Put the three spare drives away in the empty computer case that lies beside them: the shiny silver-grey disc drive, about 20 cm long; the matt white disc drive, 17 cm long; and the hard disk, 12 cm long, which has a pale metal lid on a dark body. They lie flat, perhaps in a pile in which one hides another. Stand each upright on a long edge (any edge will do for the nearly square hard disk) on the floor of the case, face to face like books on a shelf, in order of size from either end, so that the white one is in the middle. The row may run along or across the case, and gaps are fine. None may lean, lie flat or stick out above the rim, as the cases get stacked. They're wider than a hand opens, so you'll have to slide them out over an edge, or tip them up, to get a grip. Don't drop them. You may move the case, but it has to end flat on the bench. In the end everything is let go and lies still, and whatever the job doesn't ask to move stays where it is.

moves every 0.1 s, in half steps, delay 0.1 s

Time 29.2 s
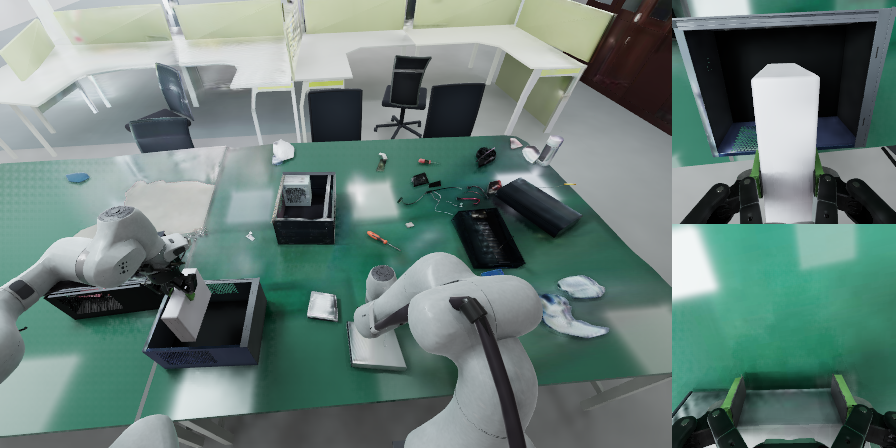C546 R531772371501600500600499492088e555616306 L380697364505600496600495501046e356621247

R506482428500514500500 L472478547513496501490
R504482429500514500500 L479478542512498503490
R504482429501514502500 L479478542512498503490
R502482429501514502500 L478478540512496503490
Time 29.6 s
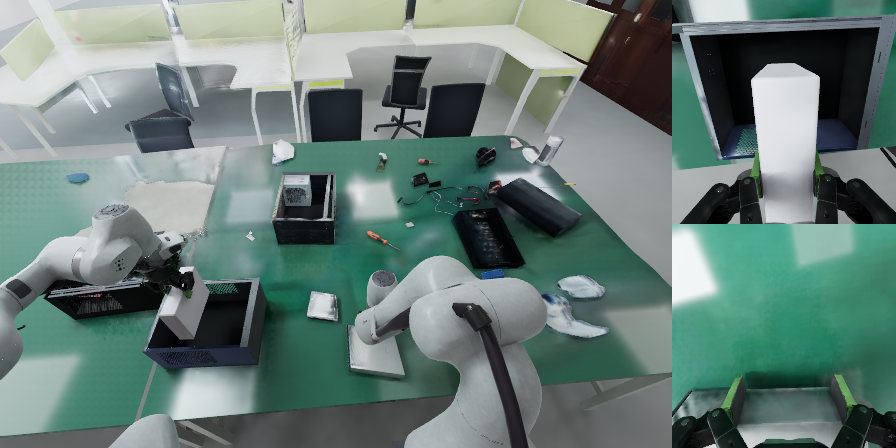C546 R531771366501600499599499486088e555614303 L379697365506600497600494501046e355621248

R502482429501514502500 L478482536510496502490
R500482430501514502500 L482488523506498504490
R498482431501514502500 L488496512
R498482431501512502500 L494502502
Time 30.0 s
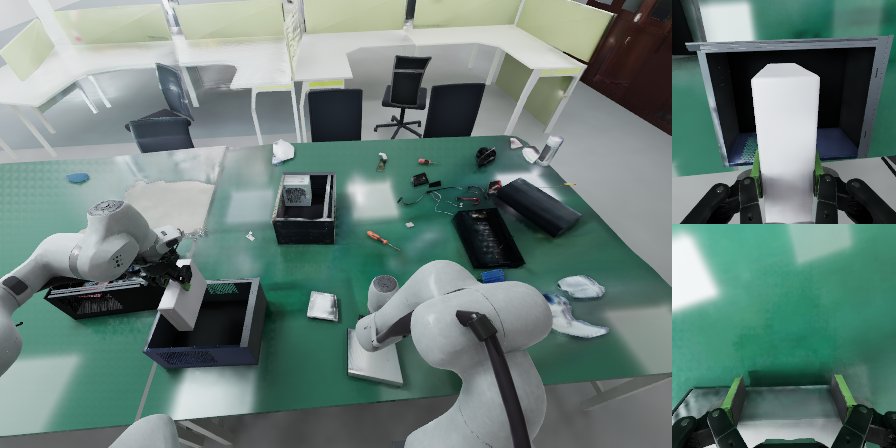C546 R531770361501600499598499480088e555612300 L376694370505600501600495502046e357620249

R496482430501512502500 L499504498
R496484430501512502500 L501504497
R494482431501512502500 L503502497
R491482430501510502500 L503502497
